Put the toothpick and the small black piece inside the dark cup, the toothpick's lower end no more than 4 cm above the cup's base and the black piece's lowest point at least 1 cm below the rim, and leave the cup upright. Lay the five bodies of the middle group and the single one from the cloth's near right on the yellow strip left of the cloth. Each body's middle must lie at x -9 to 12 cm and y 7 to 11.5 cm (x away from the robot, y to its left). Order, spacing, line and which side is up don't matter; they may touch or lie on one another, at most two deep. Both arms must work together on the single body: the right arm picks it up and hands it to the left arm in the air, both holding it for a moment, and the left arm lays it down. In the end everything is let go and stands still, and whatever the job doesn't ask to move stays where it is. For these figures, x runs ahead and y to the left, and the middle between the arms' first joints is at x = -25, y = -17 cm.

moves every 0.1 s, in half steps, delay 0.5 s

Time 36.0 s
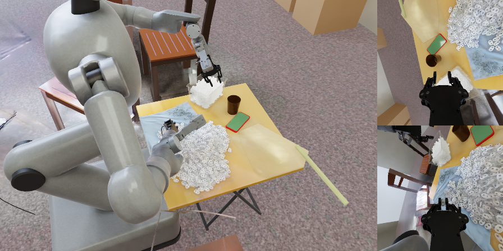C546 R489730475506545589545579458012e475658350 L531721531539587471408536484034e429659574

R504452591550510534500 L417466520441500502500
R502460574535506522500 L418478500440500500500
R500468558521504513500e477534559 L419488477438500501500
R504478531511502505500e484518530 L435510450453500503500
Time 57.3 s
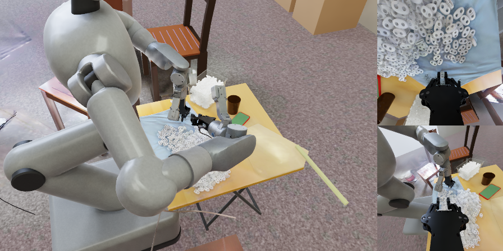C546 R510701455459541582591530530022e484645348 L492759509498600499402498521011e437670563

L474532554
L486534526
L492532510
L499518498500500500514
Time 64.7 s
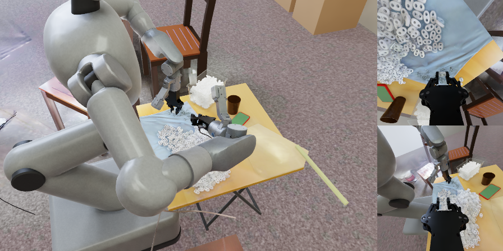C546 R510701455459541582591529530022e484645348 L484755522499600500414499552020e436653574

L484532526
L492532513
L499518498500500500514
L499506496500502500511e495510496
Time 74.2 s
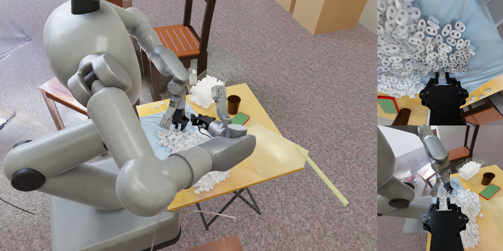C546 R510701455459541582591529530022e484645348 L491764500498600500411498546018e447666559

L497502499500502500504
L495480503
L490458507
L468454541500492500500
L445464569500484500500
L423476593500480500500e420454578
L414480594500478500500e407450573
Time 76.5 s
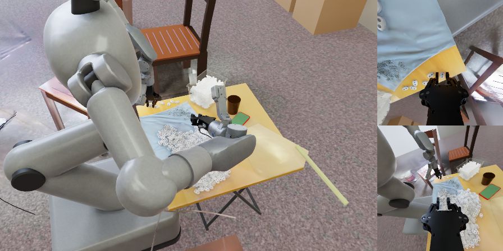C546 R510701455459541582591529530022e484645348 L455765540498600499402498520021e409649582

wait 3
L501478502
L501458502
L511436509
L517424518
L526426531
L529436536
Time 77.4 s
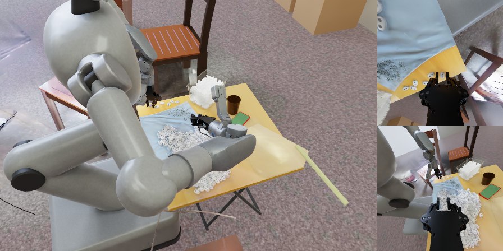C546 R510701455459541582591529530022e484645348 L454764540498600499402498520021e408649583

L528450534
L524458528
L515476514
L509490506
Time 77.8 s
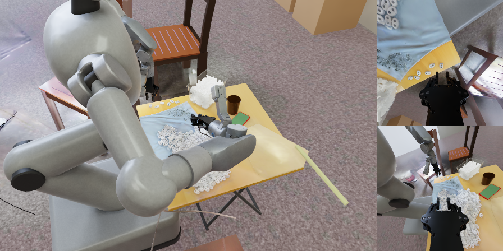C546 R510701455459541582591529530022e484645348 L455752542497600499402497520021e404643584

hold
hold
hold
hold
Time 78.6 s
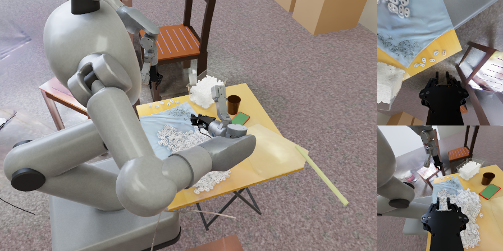C546 R510701455459541582591529530022e484645348 L460742548498600499402498520021e400638585

hold
hold
hold
hold
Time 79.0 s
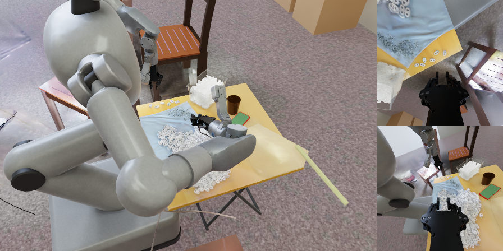C546 R510701455459541582591529530022e484645348 L460742548498600499402498520021e401638585

done
